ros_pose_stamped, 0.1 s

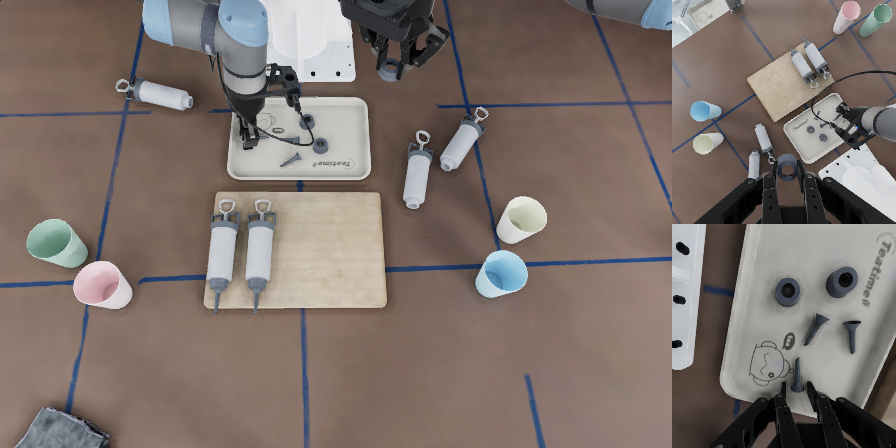R 289 -121 16, 4 -15 -99, 98 22 0, 37. L 380 144 315, 0 1 -100, -59 -81 0, 32. Camera 861 11 809, -41 6 -91, 6 100 4
right_pose: {position: {x: 0.2892, y: -0.1210, z: 0.0158}, orientation: {x: 0.624, y: 0.778, z: -0.045, w: 0.060}}
right_gripper: {position: 0.0369}
left_pose: {position: {x: 0.3802, y: 0.1443, z: 0.3145}, orientation: {x: -0.951, y: 0.309, z: 0.002, w: 0.002}}
left_gripper: {position: 0.0322}

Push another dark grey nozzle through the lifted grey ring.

right_gripper: {position: 0.0003}
left_gripper: {position: 0.0002}
